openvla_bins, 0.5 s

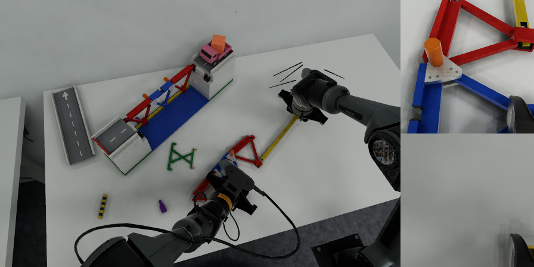R 301 -63 815, 25 15 96, 76 59 -29, 17. L 113 127 735, 51 -27 82, 76 59 -28, 20. Camera 740, 0 -43 -90

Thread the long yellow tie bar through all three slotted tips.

125 131 125 130 129 128 8 128 128 128 128 128 128 21
